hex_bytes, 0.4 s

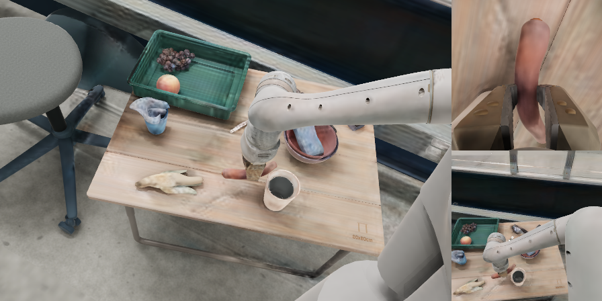R 159 792 477, 0 100 -1, -18 1 98, 27. Camera 859, 10 82 56, 99 -12 0

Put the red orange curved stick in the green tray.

86AA4D66D7F480E7B5FFF
